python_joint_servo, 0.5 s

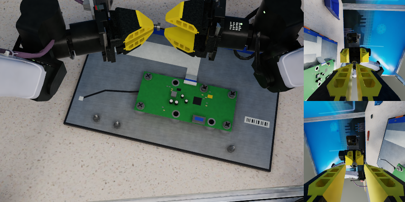R joints 16 108 40 67 -59 92, 343 -44 165, 22 98 -1, -6 0 -100, 40. L joints -21 111 46 63 57 -90, 341 1 167, 15 -99 -3, 4 -2 100, 6. Camera -19 31 711, 37 -5 -93, -8 -100 2
right.servo_j([0.279, 1.886, 0.696, 1.166, -1.030, 1.606])
right.gripper.move(0.040)
left.servo_j([-0.359, 1.942, 0.800, 1.097, 0.995, -1.570])
left.gripper.move(0.006)

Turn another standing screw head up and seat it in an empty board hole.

right.servo_j([0.279, 1.895, 0.683, 1.244, -1.058, 1.605])
left.servo_j([-0.359, 1.950, 0.800, 1.134, 0.995, -1.578])
left.gripper.move(0.000)
